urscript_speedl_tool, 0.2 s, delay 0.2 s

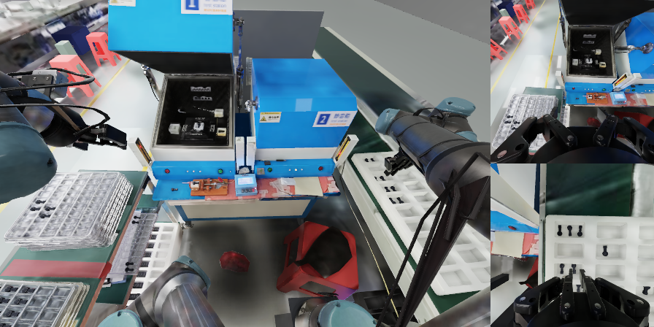R 615 595 466, 0 100 -1, 99 0 10, 19. L -339 327 328, -4 87 49, 100 1 6, 88. Camera 750, 1 76 65, 100 -2 0

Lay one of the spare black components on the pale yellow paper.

speedl(in_tool([-0.065, 0.253, 0.004, 0.00, -0.01, 0.00]), a=5) # right
rq_move(184) # right
speedl(in_tool([0.000, 0.000, 0.000, 0.00, 0.00, 0.00]), a=5) # left
rq_move(0) # left
